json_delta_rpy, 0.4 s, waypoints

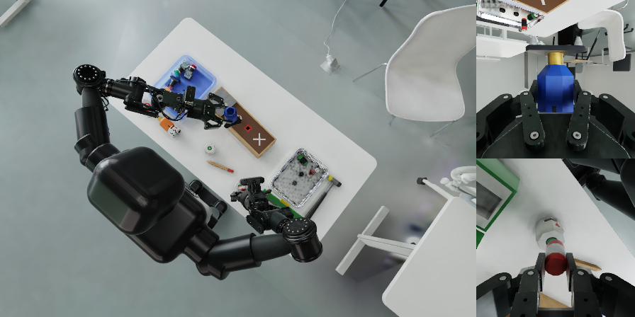R 217 -170 112, 9 35 -93, -73 66 17, 25. L 396 50 267, 55 -76 -34, 81 59 -1, 50. Camera 143 -203 1316, 14 11 -98, 65 -76 0

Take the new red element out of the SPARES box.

{"right": {"position": {"x": -12.0, "y": 60.6, "z": -13.3}, "rotation": {"roll": 7.9, "pitch": -7.7, "yaw": 22.2}, "grip": 0.00}, "left": {"position": {"x": 0.0, "y": -0.1, "z": -0.2}, "rotation": {"roll": 0.0, "pitch": 0.0, "yaw": -0.1}, "grip": 0.09}}
